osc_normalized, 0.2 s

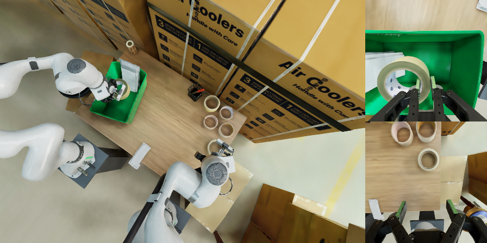R 378 -331 247, 10 0 -99, 0 -100 0, 85. L 392 292 159, 4 -11 -99, -96 -26 -1, 21. Camera 329 -215 1201, 15 10 -98, 57 -82 0

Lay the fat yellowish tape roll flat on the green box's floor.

[0.000, 0.000, 0.000, 0.000, 0.000, 0.000, -1.00, -0.020, -0.007, -0.183, -0.004, -0.001, -0.001, 0.99]
